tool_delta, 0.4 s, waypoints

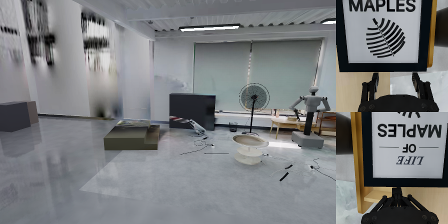R 3517 1191 4320, -35 91 -23, 16 30 94, 0. L 3294 1188 4366, 23 91 -34, -20 -30 -93, 62. Camera 1261, 0 22 98, 100 0 0

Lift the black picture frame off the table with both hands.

R477452491518503503500 L552545514481504499501
